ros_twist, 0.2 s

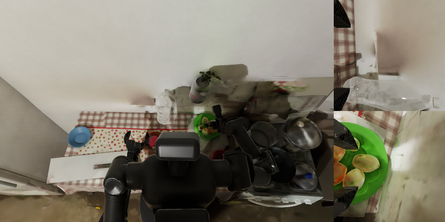R 465 -281 101, 51 11 -85, 23 -97 1, 72. L 375 220 178, 95 -14 -27, -14 -99 1, 105. Camera -155 39 1399, 49 -1 -87, -2 -100 -1

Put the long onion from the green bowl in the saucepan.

right_twist: {linear: {x: 0.016, y: 0.026, z: -0.019}, angular: {x: 0.00, y: 0.04, z: 0.06}}
right_gripper: {position: 0.072}
left_twist: {linear: {x: 0.000, y: 0.000, z: 0.000}, angular: {x: 0.00, y: 0.00, z: 0.00}}
left_gripper: {position: 0.105}
